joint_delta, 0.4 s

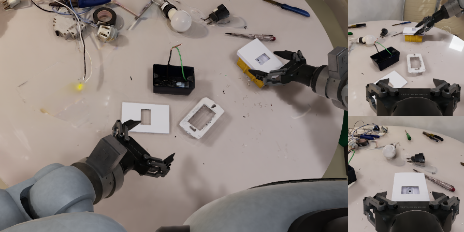R joints -66 48 19 98 25 -31 -28, 539 -238 58, 67 47 -58, 57 -82 0, 102. L joints 95 -19 -4 -137 -42 15 -11, 302 72 109, 56 -62 -55, -75 -67 0, 100. Camera -5 200 850, 42 -20 -88, -10 -98 18

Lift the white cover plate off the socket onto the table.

R501500500501500499500460 L500500500500500500500501
